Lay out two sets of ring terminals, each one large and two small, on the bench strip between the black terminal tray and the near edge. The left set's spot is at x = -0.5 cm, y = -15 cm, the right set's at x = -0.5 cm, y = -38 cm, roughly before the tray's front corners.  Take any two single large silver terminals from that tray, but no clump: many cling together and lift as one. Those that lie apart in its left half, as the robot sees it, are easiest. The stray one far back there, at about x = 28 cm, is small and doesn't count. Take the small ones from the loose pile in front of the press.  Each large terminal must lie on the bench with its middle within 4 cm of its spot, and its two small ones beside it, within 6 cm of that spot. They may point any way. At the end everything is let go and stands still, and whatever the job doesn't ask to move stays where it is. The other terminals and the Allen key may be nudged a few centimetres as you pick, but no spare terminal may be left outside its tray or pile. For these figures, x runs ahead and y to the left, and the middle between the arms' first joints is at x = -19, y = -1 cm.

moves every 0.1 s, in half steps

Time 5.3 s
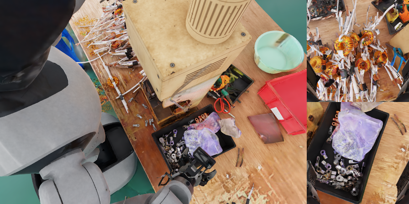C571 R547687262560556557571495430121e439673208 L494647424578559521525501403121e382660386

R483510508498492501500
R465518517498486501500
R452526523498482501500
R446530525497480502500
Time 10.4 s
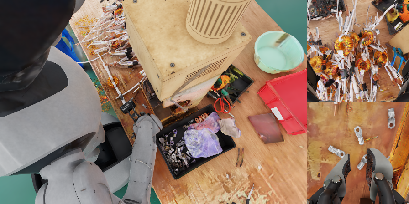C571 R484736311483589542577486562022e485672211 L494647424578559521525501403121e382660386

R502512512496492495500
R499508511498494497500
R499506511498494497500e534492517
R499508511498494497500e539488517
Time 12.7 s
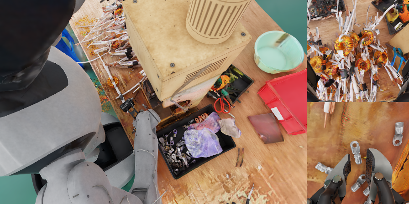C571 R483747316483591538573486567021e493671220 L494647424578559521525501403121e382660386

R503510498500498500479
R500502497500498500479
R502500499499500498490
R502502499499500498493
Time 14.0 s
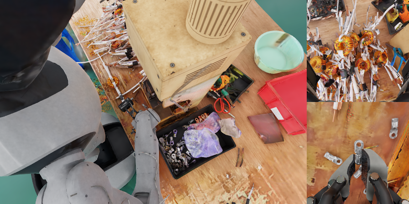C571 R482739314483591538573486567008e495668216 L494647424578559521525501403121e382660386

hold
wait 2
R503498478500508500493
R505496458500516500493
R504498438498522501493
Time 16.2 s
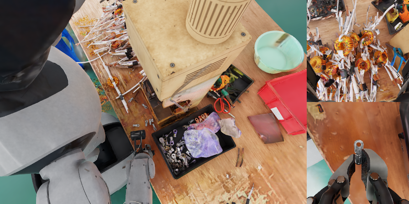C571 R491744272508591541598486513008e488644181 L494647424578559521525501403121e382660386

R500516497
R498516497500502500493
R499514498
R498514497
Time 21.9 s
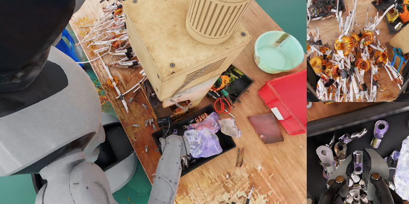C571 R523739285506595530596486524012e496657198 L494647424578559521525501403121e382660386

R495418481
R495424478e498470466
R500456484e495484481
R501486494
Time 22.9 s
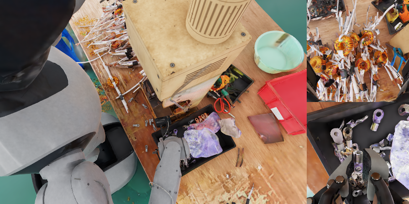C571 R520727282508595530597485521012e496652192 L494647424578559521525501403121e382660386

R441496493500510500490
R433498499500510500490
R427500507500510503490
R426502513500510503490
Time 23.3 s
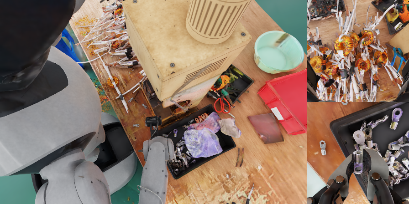C571 R508726282511595529598485512012e492653190 L494647424578559521525501403121e382660386

R427508517501510502490
R424512517501510502490
R427524514500510503490
R430530512501510504490
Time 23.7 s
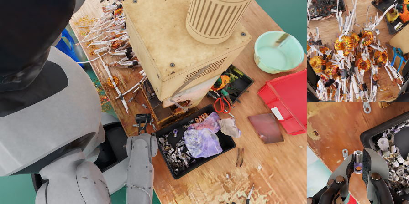C571 R495729284514595528599485504012e486658192 L494647424578559521525501403121e382660386

R438542509500512503490
R448548505500512503490
R464534506500506503490
R477532503501504502490
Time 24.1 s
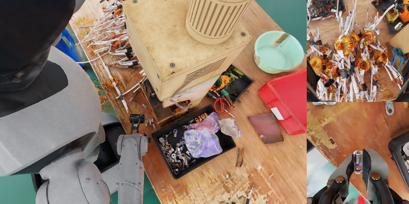C571 R487736286515595527599485497012e481662193 L494647424578559521525501403121e382660386

R482534504501506502490
R480536498498506501490
R484526502500506500490
R488522502
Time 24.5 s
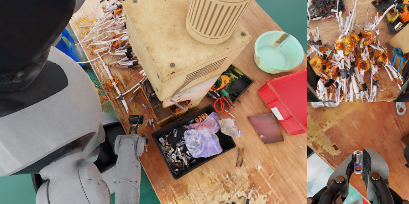C571 R485742286516595527599485493012e479664194 L494647424578559521525501403121e382660386

R493520501
R497518500
R496514501
R497514502
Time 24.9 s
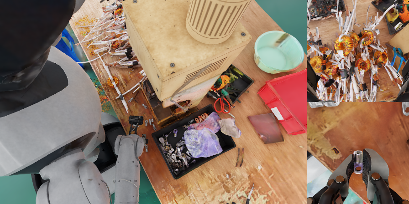C571 R484745286516595527599485493012e478665195 L494647424578559521525501403121e382660386

R497514502
R498512501
R498506501500500500514
R498502501500500500509
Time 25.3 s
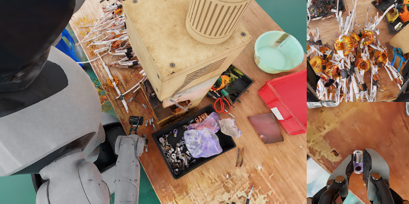C571 R484747286516595527599485493017e477665195 L494647424578559521525501403121e382660386

R497500502500500500506
hold
hold
hold
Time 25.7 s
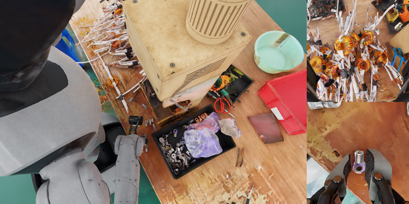C571 R484747286516595527599485493020e477665195 L494647424578559521525501403121e382660386

hold
R497480502
R497460505
R487456528502496496500
R479466545502494493500
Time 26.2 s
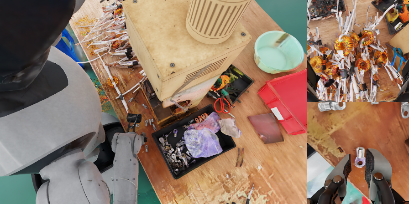C571 R482741288518595526598483494020e477666197 L494647424578559521525501403121e382660386

R479480537503494498500
R480488536503496498500
R482494535501496494500
R475496540502496496500
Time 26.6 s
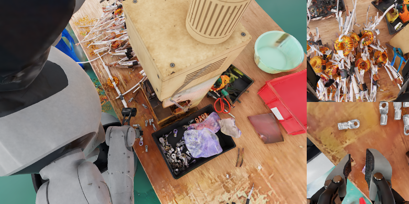C571 R478739295519594527598480497020e475670202 L494647424578559521525501403121e382660386

R486498524
R489498519500498497505
R491500517500498497505
R488498520500496500500
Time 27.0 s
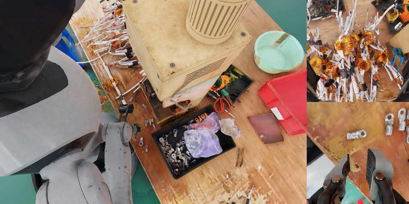C571 R475739299520594528598479499024e474673206 L494647424578559521525501403121e382660386

R494498515
R497498515500498497500
R496500514
R493500513
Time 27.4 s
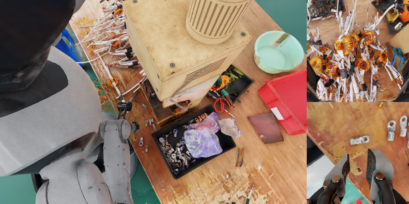C571 R474739301521594528598478500024e473674209 L494647424578559521525501403121e382660386

R494500512
R496500508
hold
hold
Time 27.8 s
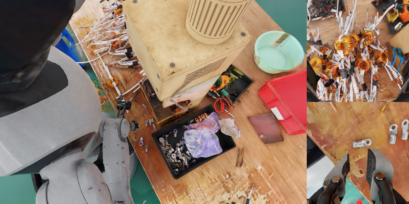C571 R473739302521594528598478500024e473675210 L494647424578559521525501403121e382660386

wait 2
R504514505
R503528510
R503534510
R501534507
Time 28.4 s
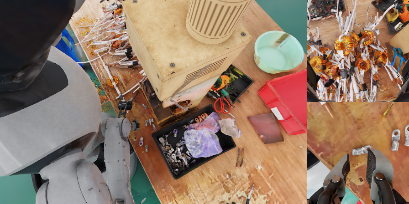C571 R474744304521594528598478500024e472676211 L494647424578559521525501403121e382660386

R500526503
R498518501
R498508501500498500476
R497504500500498500476
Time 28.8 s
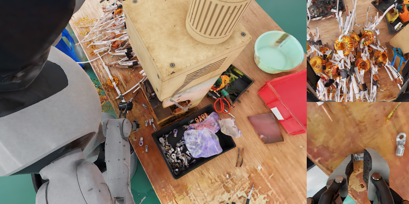C571 R474747304521594528597478501013e472676212 L494647424578559521525501403121e382660386

R500500500502500499487
R500500500500500500489
R499500498500500500489
R499500498500500500489
R499488498
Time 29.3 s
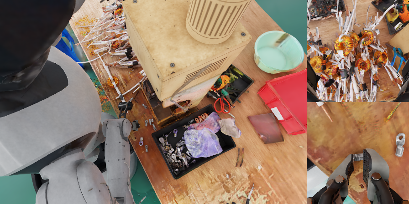C571 R474747304522593528597477501013e472676212 L494647424578559521525501403121e382660386

R499476498
R498460494
R497450487
R498466491
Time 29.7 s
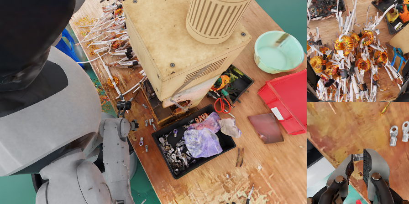C571 R473739303521593528597477501013e473675210 L494647424578559521525501403121e382660386

R500488497
hold
hold
R503500475
R503502452
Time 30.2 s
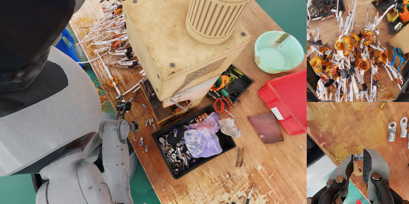C571 R474739300522593529597477500013e473674207 L494647424578559521525501403121e382660386

R501512443
R500516452
R499516460
R499512470
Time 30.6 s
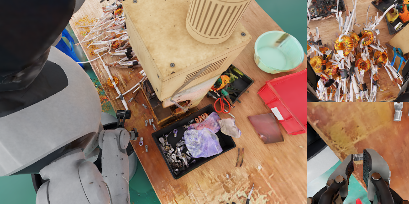C571 R474741291522593528597477501013e474669200 L494647424578559521525501403121e382660386

R499516483
R499518493
R501518494
R499514496
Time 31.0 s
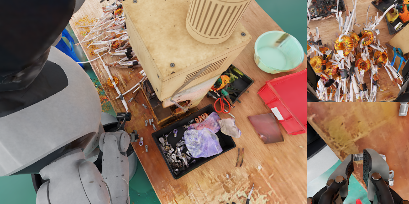C571 R474744290522593528597477501013e474668198 L494647424578559521525501403121e382660386

R499514496
R498514497
R498514497
R499510498
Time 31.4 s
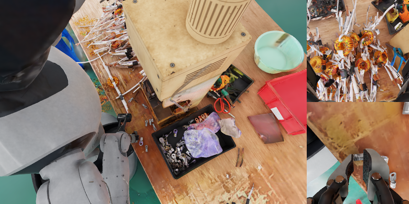C571 R474747289522593528597477500013e474668198 L494647424578559521525501403121e382660386

R497504500500500500514
R496500501501500502509
R496500501501500502507
hold
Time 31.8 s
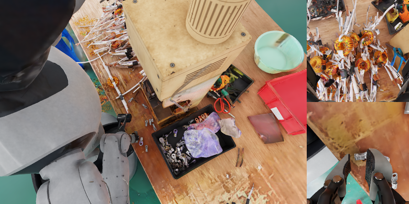C571 R474747289522593529597477500022e474668198 L494647424578559521525501403121e382660386

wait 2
R504478505
R509456508503500500500
R531456529513500500500
R548468541520500499500
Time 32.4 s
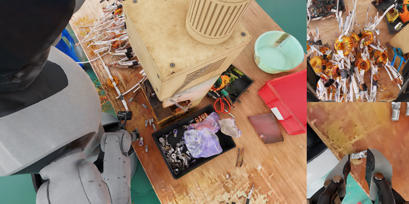C571 R476740293520592534598479499022e475667197 L494647424578559521525501403121e382660386

R540482525513500497500
R536492523510500500500
R535498528511500501500
R544498529512502498500
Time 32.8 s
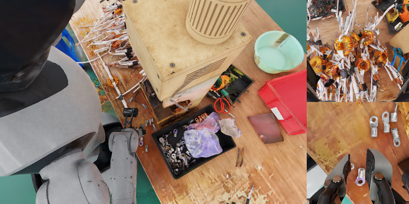C571 R483739299520589542598479497022e478667197 L494647424578559521525501403121e382660386

R525500516507500499500
R523500513506500498500
R521500514507500499500
R521500514507500499500
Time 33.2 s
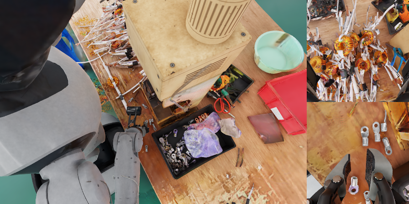C571 R486739302520586547598479497022e479667198 L494647424578559521525501403121e382660386

R520502509
R516502508502500499500
R516500510504500499500e494504502
R513498513e494504502
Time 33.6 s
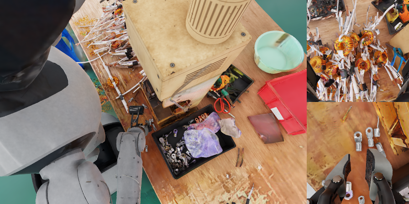C571 R489739304520585549598479496022e479667198 L494647424578559521525501403121e382660386

R512500508503502500500
R508500507
R507500505
R505500503
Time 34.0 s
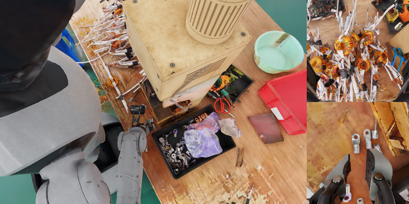C571 R490739304520585549598479496022e479667198 L494647424578559521525501403121e382660386

R504498502
R504498502
R502498503
hold
hold
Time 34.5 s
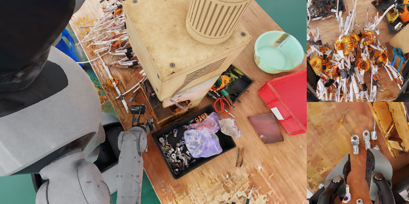C571 R490739305520584550598479496022e479667199 L494647424578559521525501403121e382660386

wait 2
R501514504
R502530512
R500538510
R498536507
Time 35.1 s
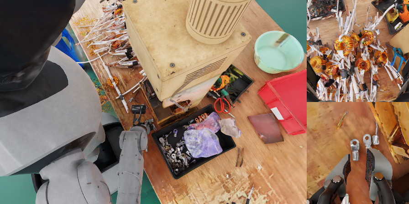C571 R491744306520584550598479495022e478669201 L494647424578559521525501403121e382660386

R497526502
R497518500
R498510501503500500479
R497504500500500500479
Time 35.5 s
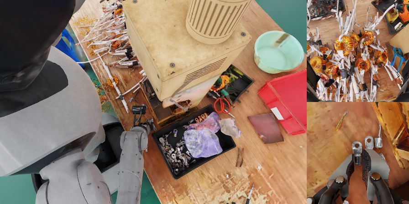C571 R491747307520584550598479495010e478670202 L494647424578559521525501403121e382660386

R496502498500500500490
R496502498500500500493
R496502498500498500493
R498504497498498501493
